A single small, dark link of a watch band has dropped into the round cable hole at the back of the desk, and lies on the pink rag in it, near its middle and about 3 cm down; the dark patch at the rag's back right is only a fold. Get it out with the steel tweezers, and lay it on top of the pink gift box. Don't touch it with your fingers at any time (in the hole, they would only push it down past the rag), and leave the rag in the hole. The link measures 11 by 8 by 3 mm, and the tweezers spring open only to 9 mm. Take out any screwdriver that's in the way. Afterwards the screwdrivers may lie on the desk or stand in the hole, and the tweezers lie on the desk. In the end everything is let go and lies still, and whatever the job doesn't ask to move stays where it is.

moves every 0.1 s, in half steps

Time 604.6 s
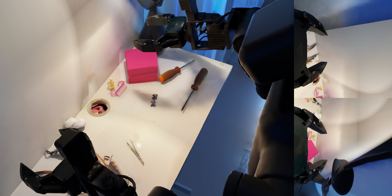C550 R492654449410527533534499594103e608682404 L440656349424527559561500579103e541683277

R501506484505486493460 L503504505488510497460
R504514467511474486460 L507506510475520494460
R506514466514470482460 L502492508472524498460
R505514464514470482461 L498488510473524500460
R505510469514470482477e523462589 L497492508472524498460
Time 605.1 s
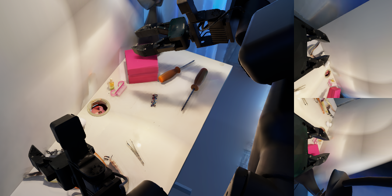C550 R492658439408537513509488599052e613677417 L444658354438543566576510565051e522675270

R506512466514470482487e521454590 L493496499470522497464e370394403
R506510477516472483495 L494498496466524494477e373380413
R504514467514470482500 L491496495462526496490e383370433
R503514465514468482500 L487494495464524500500
R503514465514468482500 L493494504469522500500
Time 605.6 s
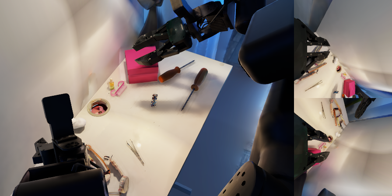C550 R494662430414551493479478595043e616665437 L446661355456564563589520542022e497651256

R503514465515470481500 L500498509471524496500e434392488
R502514463514470484500e493426572 L499496507471524496500
R502512463514468484500e491420569 L495494504470524499500
R505514473515470481500 L498492510470524499500
R503512465514468482500 L497492508470524499500
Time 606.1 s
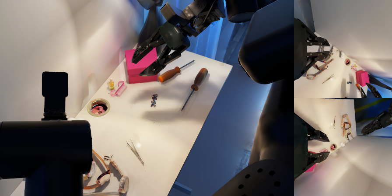C550 R495666420428566476449474582043e613648453 L448663358474582552597522514022e484628258

R502512463514468484500 L497492508472524498500
R502512468514468484500 L498492510472524498500
R501512466514468482500 L502494513472524498500
R499512467514470484500 L503494514472526498500e482406540
R500510464514468484500 L502494513470526499500e486406545
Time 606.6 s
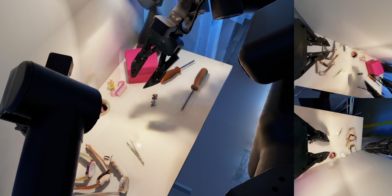C550 R497670411446578467426475563043e603637460 L451665360488593536598516489022e477610266

R502510463514468484500 L495492509471524501500
R499510462513468485500 L500492513472524498500
R500512460512468483500 L501498511470524497500
R501512462514468482500 L501500511470526499500
R501512462514468484500 L502500513472526498500
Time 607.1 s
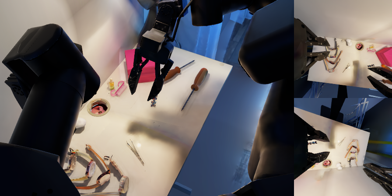C550 R499674401470589464408484536043e588630461 L452665362498599512593507464022e476593280

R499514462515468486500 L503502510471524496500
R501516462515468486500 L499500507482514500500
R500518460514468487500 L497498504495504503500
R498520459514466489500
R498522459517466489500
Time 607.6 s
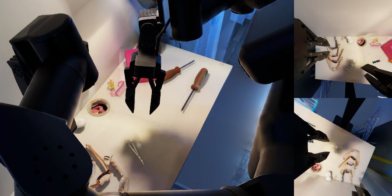C550 R499678391492595470400493506043e571625457 L452665363500600500589500454022e476588288

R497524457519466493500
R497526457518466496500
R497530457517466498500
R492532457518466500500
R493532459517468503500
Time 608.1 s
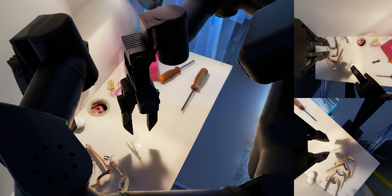C550 R498686379502599487404498472043e556621448 L452665363500600500589500454022e476588288

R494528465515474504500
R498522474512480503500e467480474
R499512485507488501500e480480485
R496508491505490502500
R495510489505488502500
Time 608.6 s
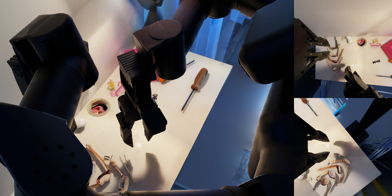C550 R497691374501600495409499458043e549619443 L452665363500600500589500454022e476588288

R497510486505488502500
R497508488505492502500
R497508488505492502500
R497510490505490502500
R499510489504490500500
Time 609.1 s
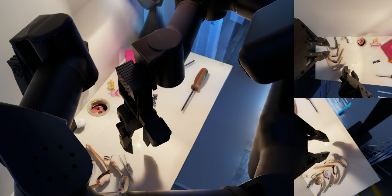C550 R497693371500600499413499451043e546618440 L452665363500600500589500454022e476588288

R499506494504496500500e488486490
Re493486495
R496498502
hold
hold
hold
